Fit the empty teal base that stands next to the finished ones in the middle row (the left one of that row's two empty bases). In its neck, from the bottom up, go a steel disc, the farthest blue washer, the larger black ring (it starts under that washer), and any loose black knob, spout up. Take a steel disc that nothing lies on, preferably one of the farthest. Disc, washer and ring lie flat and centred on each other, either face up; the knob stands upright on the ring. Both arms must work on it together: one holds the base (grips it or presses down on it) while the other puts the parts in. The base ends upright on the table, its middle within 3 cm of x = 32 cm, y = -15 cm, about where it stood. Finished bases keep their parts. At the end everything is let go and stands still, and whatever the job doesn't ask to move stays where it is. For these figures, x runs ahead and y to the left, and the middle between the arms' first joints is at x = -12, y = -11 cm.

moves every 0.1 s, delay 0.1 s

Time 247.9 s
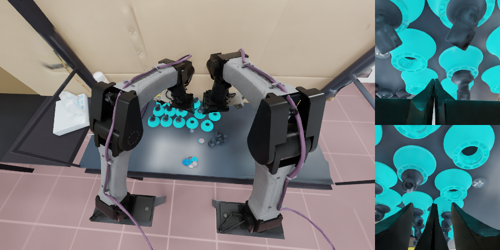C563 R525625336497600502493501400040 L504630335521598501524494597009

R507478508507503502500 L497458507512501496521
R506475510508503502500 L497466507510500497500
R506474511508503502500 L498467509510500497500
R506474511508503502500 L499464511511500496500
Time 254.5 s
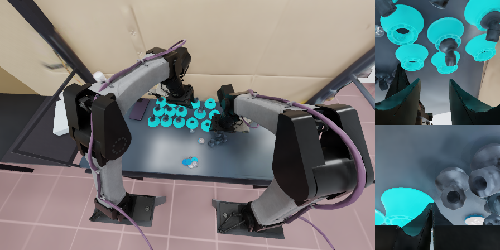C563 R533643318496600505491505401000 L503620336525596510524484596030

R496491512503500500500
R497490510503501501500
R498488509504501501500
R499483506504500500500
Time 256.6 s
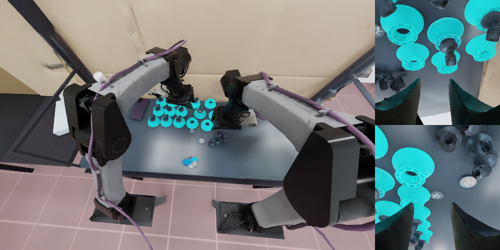C563 R533624318496600508491507401039 L503620336525596510524484596030

R500497501
hold
hold
R500504499499500500461
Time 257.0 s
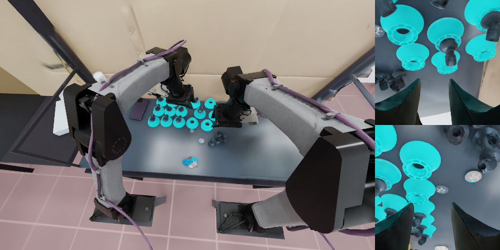C563 R533623318495599509491508401039 L503620336525596510524484596030

R500508499499500500461
R500518499499500500482
R501528498
R501537494497500499500
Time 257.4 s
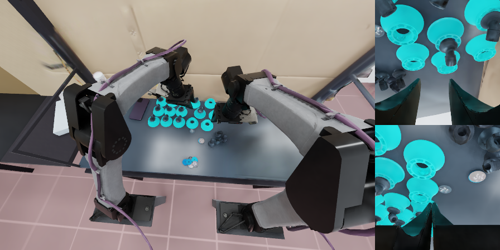C563 R532624320495599513491512401000 L503620336525596510524484596030

R502541490495500499500
R502540490494500499500
R502540489493500499500
R503535489493500499500
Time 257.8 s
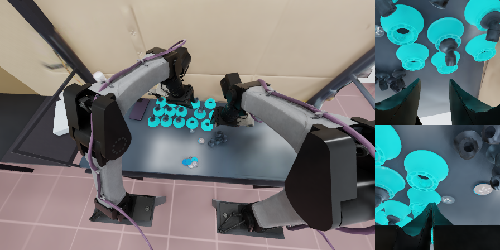C563 R532630321495599514491514401000 L503620336525596510524484596030

R503530489493500499500
R502527489493500499500
R502527490494500499500
R502527490494501499500
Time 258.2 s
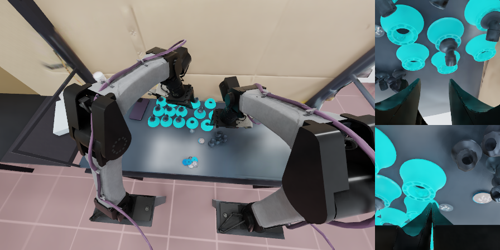C563 R532633320495599514491513401000 L503620336525596510524484596030

R502527490493501499500
R502525491493500499500
R501523493494500499500
R500521495495500499500
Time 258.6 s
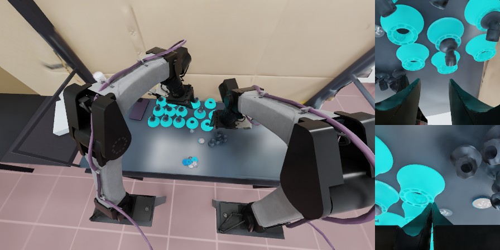C563 R532636320495599512491512401000 L503620336525596510524484596030

R499519497495501499500
R499518498495501499500
R499516501496501499500
R498513503497501499500
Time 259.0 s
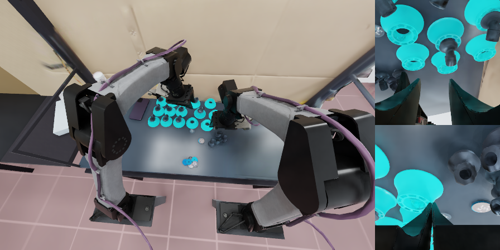C563 R532637320495599510491510401000 L503620336525596510524484596030

R498512505
R499511504497501499500
R499512503497501499500
R500512501497501499500
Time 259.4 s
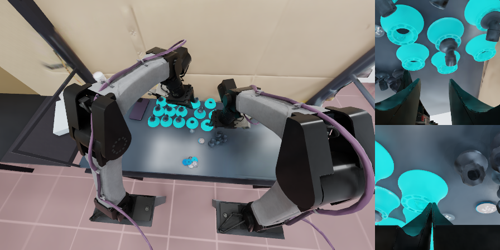C563 R532637322495599511491511401000 L503620336525596510524484596030

R500512499496501499500
R500512499496501499500
R500512499497501499500
R500510498497501499500
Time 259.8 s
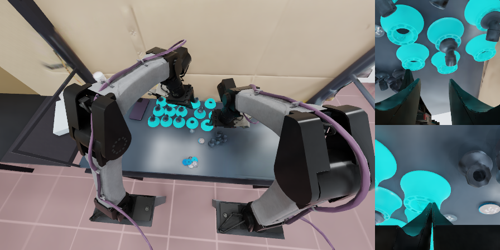C563 R532638322495599510491510401000 L503620336525596510524484596030

R500508497
R500508497
R500507497
R500507497
